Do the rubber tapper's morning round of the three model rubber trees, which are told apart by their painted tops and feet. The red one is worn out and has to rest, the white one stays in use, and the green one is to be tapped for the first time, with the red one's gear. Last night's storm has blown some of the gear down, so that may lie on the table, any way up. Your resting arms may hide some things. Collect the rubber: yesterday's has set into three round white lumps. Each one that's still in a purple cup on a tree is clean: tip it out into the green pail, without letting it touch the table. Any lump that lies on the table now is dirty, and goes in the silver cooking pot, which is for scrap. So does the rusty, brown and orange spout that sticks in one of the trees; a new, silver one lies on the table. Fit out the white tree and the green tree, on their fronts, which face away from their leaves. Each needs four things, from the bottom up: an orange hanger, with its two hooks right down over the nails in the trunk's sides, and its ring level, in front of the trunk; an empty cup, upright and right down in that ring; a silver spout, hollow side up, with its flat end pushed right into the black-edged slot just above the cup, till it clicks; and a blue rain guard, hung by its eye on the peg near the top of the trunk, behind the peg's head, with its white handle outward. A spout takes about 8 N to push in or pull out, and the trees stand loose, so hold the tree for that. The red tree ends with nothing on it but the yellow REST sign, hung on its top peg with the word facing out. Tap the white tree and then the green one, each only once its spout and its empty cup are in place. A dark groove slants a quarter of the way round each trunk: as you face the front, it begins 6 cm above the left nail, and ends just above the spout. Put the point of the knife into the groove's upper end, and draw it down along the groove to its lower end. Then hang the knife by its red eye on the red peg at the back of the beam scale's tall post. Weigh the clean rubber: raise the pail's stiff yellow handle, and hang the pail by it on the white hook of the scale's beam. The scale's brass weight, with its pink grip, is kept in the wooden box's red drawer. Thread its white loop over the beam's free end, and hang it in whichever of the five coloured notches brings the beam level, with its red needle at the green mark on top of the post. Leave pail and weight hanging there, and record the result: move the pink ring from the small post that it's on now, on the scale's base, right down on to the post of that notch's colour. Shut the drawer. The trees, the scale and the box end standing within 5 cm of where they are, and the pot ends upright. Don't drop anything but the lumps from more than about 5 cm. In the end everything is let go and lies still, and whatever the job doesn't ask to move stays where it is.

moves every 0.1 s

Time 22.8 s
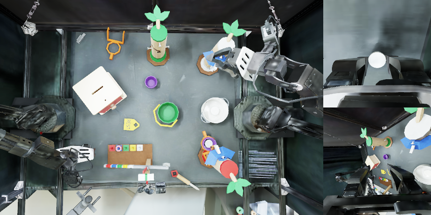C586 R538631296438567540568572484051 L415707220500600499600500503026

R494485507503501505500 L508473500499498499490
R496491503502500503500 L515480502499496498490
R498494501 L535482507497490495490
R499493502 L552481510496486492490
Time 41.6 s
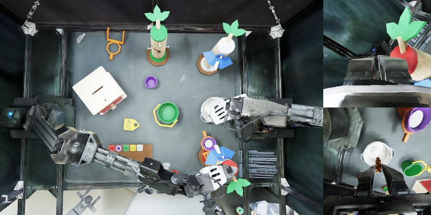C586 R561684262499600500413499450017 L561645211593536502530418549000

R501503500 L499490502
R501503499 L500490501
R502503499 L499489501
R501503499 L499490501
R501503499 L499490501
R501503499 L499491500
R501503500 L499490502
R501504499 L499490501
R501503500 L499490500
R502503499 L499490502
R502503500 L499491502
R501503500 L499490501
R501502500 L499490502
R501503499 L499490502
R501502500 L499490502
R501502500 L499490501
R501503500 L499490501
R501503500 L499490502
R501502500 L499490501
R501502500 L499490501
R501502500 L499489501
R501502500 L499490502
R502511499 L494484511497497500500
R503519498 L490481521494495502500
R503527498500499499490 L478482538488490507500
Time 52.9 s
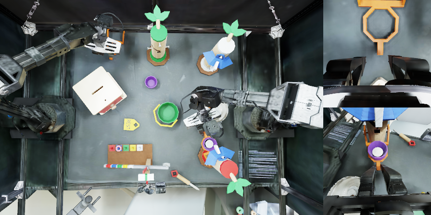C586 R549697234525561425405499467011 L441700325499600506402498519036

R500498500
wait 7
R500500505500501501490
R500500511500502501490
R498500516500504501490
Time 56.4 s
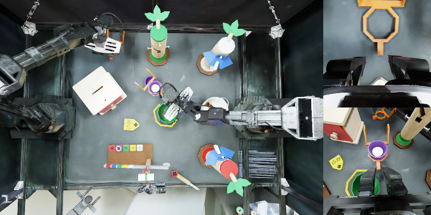C586 R505694280451570551570498571011 L441700325499600506402498519036

R495498519504547502490
R496496518505543503490
R496495518506539503490
R497494517506531503490
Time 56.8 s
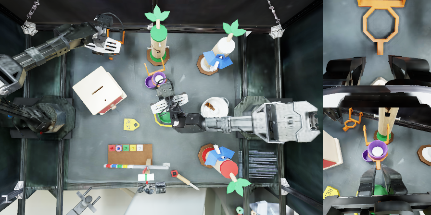C586 R504696286483568572596497526011 L441700325499600506402498519036

R497492517506525503490
R495492520505514502490
R494491526504506502490
R495493525503502502490
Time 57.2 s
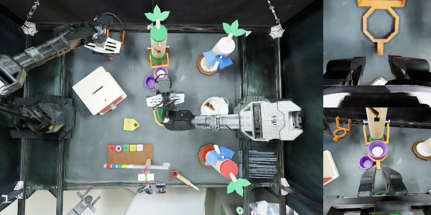C586 R504697292495566575599497510011 L441700325499600506402498519036

R495494522502501501490
R494492513
R494492506
R494490503503499502490
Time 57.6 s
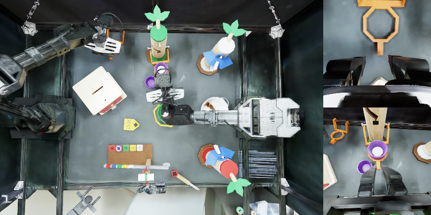C586 R504697295496566575600497509011 L441700325499600506402498519036

R494491503503499502490
R495491503503499502490
R495491503
R495490503
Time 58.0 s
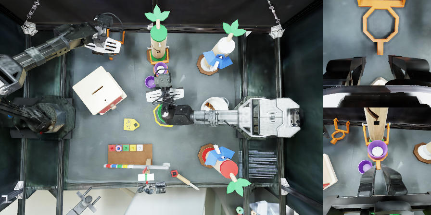C586 R504697295495566575600497509011 L441700325499600506402498519036

R496491503
R496491503
R496490503
R497492502
R497493501
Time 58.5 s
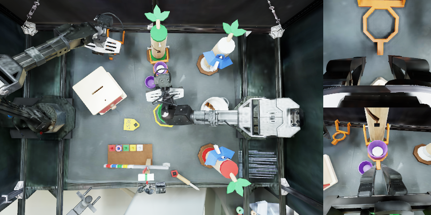C586 R504697296494565576599497510011 L441700325499600506402498519036

R497493500
R497493500
R497493500
R497495500
R497494500
R498495501
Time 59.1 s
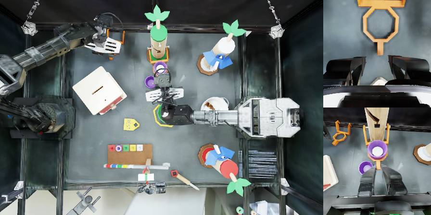C586 R503696296494564576599497510011 L441700325499600506402498519036

R498495500
R498496500
R498495500
R498495500
R498496500
R498496499
R499496500
R499497500
R499496500
R499497499501501501490
R499495499501502503490
R499496498
R499497499
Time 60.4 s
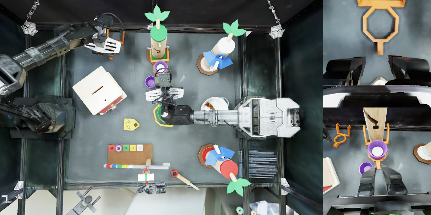C586 R504696297495564577600499507011 L441700325499600506402498519036

R499497499
R499497498
R499497499
R499498499
R499498498
R499498499
R499497499
R499497499
R499497499
R499498499
R499498498
R499498499
R499498499
hold
R500498500
R500498499
hold
R500498499
hold
R500498500
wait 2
R499498500
R500498506
R500497513
R500499515
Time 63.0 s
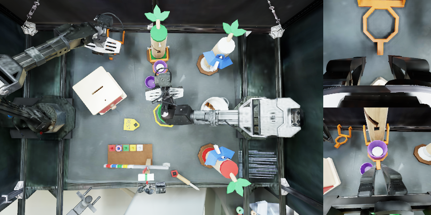C586 R503695298494563577600500508011 L441700325499600506402498519036

R501500517
R500501511
R500501506
R500501503
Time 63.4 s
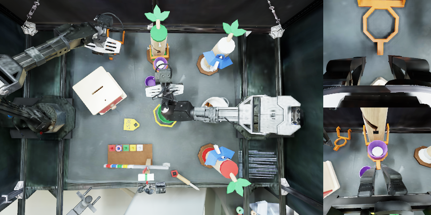C586 R503695300494563577600501507011 L441700325499600506402498519036

R500500503
R500501503
R500501503
R500501503
R500501503
R500501503
R500501503
R500501502
R500501502
R500501503
R500501503
R500501503
R500502503
R500501503
R500501502
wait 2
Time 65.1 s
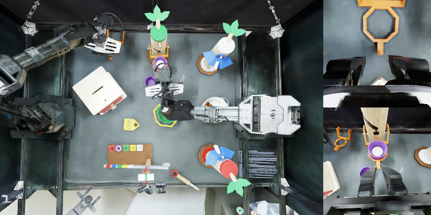C586 R503695301494563577600500508011 L441700325499600506402498519036

R501502500
hold
hold
R501502501
hold
R500501499
R500500499499499500490
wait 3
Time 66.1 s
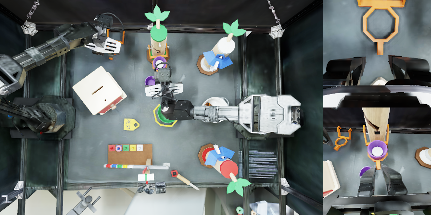C586 R503695301493564577600500509011 L441700325499600506402498519036

hold
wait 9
R500502500498500499490
R501504501497500499490
R500506500496500500490
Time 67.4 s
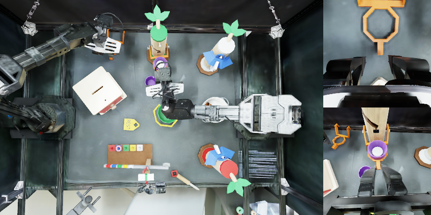C586 R503696301494566575600499509011 L441700325499600506402498519036

R499506499496500500490
R499504498
R498502498
R498502498
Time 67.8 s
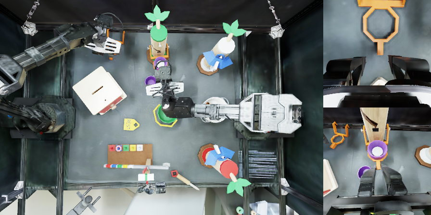C586 R504697301494568573600499508011 L441700325499600506402498519036

R497501498
R498501498
R498501498
R497501498
R498501498
R497501498
R497501498
R498501498
R498501499
R498501499
R498501498
R498501499
R498501499
R498501498
R498501499
R498501499
R497500498
R498500498
R498501498
R498501499
R498501498
hold
R498502499500500500518
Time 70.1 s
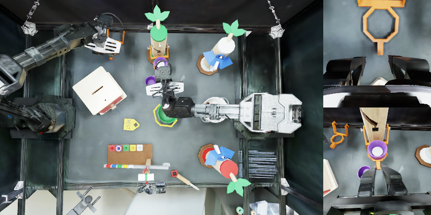C586 R504697301494568573600499508012 L441700325499600506402498519036

R498502499500500500518
R499502499500500500513
R499502499
R498499497
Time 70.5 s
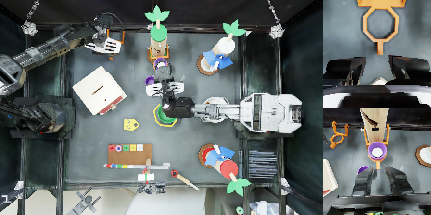C586 R504697301494568573600499508027 L441700325499600506402498519036

R497495494500499501500
R497487486
R498479478
R499480477502499501500
R499482480504500501500
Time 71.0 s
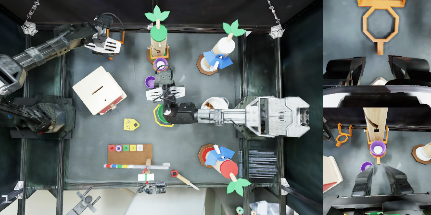C586 R504691295493567574600500510027 L441700325499600506402498519036

R500493497513500500500
R500501513521500499500
R500507524525500498540
R501508528525500498540
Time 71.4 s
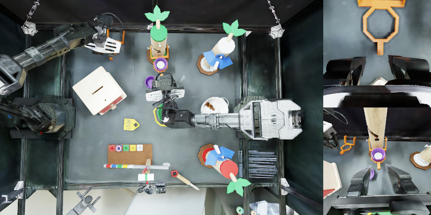C586 R503689299493548587600500509050 L441700325499600506402498519036

R500505521519499499529
R500503513513499499510
R501503507507500499500
R503506504503501499500
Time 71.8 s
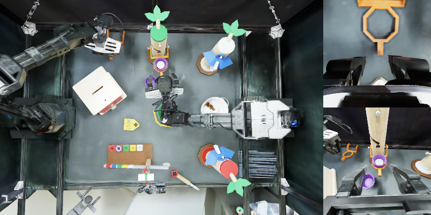C586 R502688303491535593599499510069 L441700325499600506402498519036

R502507502
R504507503
R503507503
R503507502
R503507502
R503507502
R503508502
R503507502
R503508502
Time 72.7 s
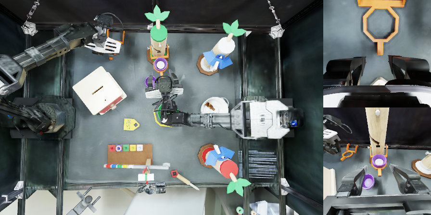C586 R502688303491535593600499510069 L441700325499600506402498519036

R502505502
R502504501
R502504501
R502504501
R502503501
R502504501
R502503502
R502503501
R502503501
R501503501
R501503501
R501503500
R501502500
R501502501
R501505508
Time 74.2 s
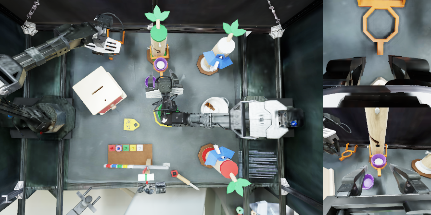C586 R502689304492535593600499509069 L441700325499600506402498519036

R501508515501500499500
R499512523502500500500
R498512527
R498510522
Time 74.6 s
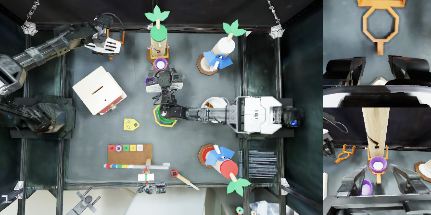C586 R503692311492533594600498509069 L441700325499600506402498519036

R498506516
R497503508
R496501503
R496500501
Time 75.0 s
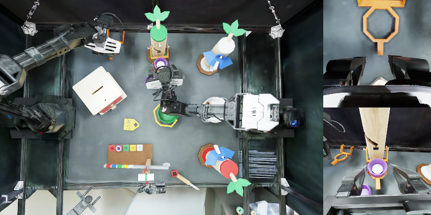C586 R503694314492533594600498509069 L441700325499600506402498519036

R497500500
R497500500
R497500501
R497500500
R496500500
R497500500
R497500500
R497500500
R497500500
R496500500
R497500500
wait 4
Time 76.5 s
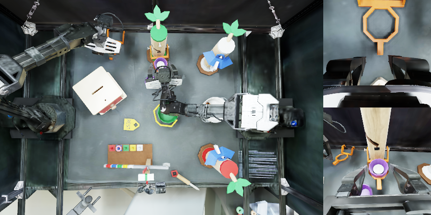C586 R502694314492533594600498509069 L441700325499600506402498519036

hold
hold
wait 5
R500499500500500500473
R500499499500500500473
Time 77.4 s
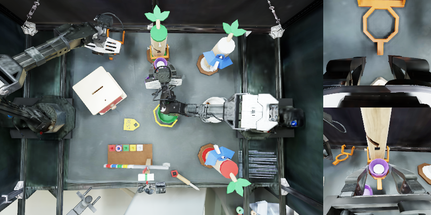C586 R502694314492533594600499509057 L441700325499600506402498519036

R500499499500500500484
R500499500500500500487
R499495499500500501487
R499491499500500501487
R499484499
R498476499
